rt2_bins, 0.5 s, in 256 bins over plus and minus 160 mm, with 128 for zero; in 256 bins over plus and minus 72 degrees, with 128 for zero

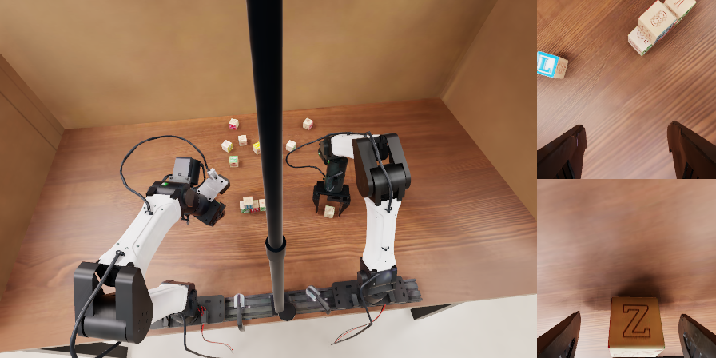R 269 -194 20, -41 11 -91, -29 -96 1, 69. L 255 164 131, 32 -28 -91, -66 -75 0, 59. Camera -166 21 901, 55 -3 -83, -10 -100 -3

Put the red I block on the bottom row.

0 128 128 128 128 128 128 69 128 128 128 128 128 128 95
